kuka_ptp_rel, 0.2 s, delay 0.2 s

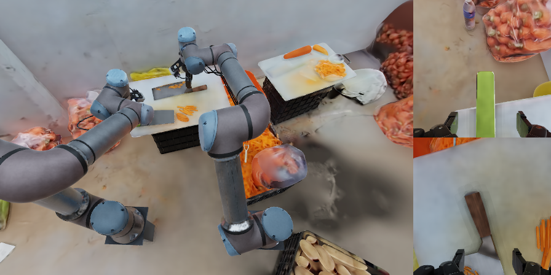R joints 108 -47 58 -104 -90 -71, 716 65 533, 7 3 -100, -100 2 -7, 65. L joints 75 -88 119 -120 -78 69, 483 366 514, 5 19 -98, 99 11 7, 77. Camera -119 -47 1441, 48 1 -88, 3 -100 1

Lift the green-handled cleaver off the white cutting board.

R: GRIP(64.9)
L: PTP_REL {A1 0.34, A2 1.11, A3 0.92, A4 -2.11, A5 0.00, A6 0.35}
L: GRIP(64.8)
